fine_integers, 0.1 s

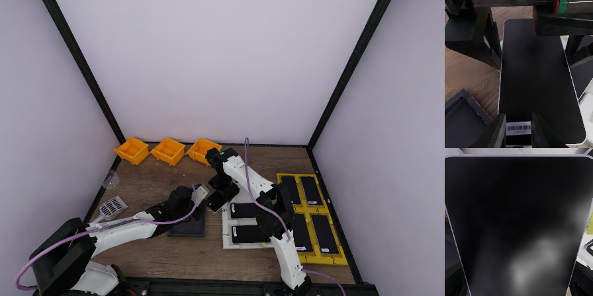R 348 -53 103, -2 1 -100, -70 -71 1, 76. L 306 15 121, 58 -60 -55, -71 -70 0, 19. Camera -83 -48 859, 69 0 -73, 2 -100 1
34772,-5318,10275,29040,-11978,-325,7606,30553,1529,12121,22897,-9631,12323,1896

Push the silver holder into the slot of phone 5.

34762,-5711,10276,28963,-11966,-48,3487,29200,2869,11094,23207,-9728,11898,1864
